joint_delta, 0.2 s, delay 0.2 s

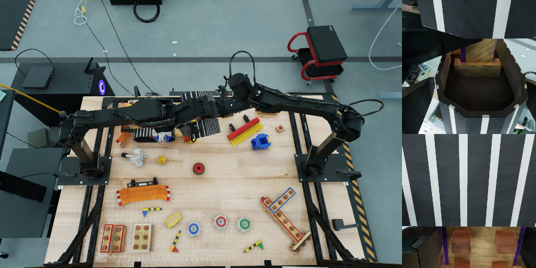R joints -26 91 73 -14 -21 47, 149 -1 242, 0 86 -51, 49 -45 -75, 63. L joints 7 101 102 -54 -40 101, 157 39 301, 70 -38 -61, 5 87 -49, 79. Camera -304 19 1016, 43 -1 -90, -1 -100 0

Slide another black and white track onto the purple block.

R500500500500500500459 L463487539421478459501
